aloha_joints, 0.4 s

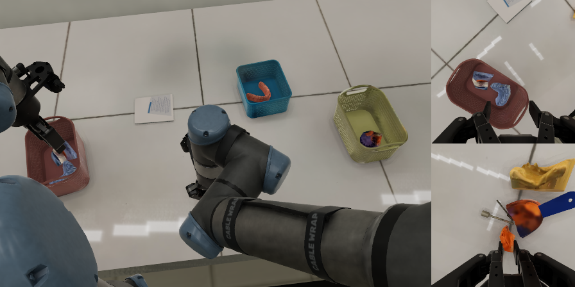R joints -33 -106 -120 -44 90 32, 378 33 22, 0 -1 -100, 41 -91 0, 21. L joints -57 -88 -116 -68 86 68, 445 407 163, 1 -7 -100, -59 -81 5, 68. Camera 8 -11 855, 53 5 -85, 3 -100 -4
[-1.001, -1.530, -2.027, -1.188, 1.509, 1.195, 0.78, -0.578, -1.847, -2.103, -0.769, 1.571, 0.565, 0.24]

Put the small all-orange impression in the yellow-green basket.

[-1.059, -1.543, -1.937, -1.435, 1.228, 1.409, 0.77, -0.584, -1.764, -2.063, -0.886, 1.573, 0.555, 0.00]
